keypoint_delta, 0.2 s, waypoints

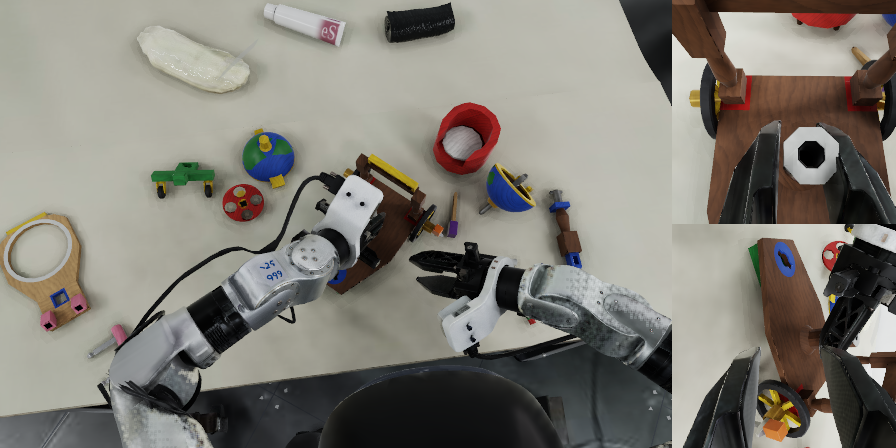R 110 600 178, -77 55 33, -35 -79 50, 33. L 54 617 267, 52 53 67, 80 -2 -60, 20. Camera 686, 0 93 37, 100 0 0

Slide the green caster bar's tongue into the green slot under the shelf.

R506507493485471522516483534 L501504501484499513516498488
